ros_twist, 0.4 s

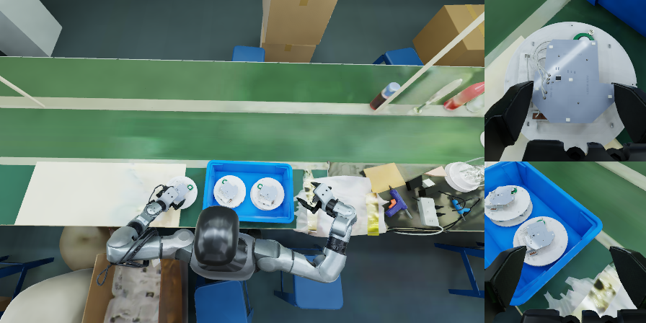R 226 -303 228, 54 60 -59, 73 -68 -2, 82. L 209 247 85, 60 -36 -72, -65 -74 -17, 76. Camera 50 -43 1041, 33 0 -94, 6 -100 2

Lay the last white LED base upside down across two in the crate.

right_twist: {linear: {x: -0.001, y: 0.000, z: 0.000}, angular: {x: 0.00, y: 0.00, z: 0.00}}
right_gripper: {position: 0.082}
left_twist: {linear: {x: 0.019, y: -0.005, z: 0.057}, angular: {x: 0.41, y: -0.85, z: -0.45}}
left_gripper: {position: 0.062}
